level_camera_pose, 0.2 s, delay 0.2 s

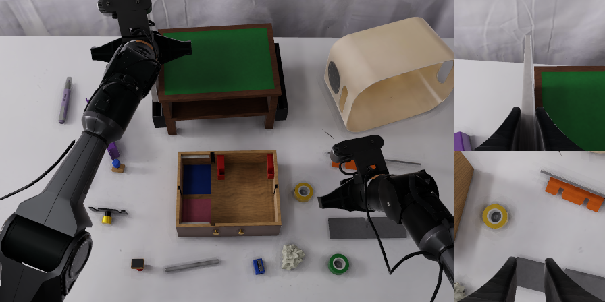R 225 835 341, -10 91 40, 97 1 23, 22. L -145 709 576, -6 64 76, 100 1 8, 11. Camera 972, 0 89 45, 100 0 0
R556709335490591540597501523022 L464677394494564576600501508011

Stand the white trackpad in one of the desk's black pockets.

L464681394494565576600501508000
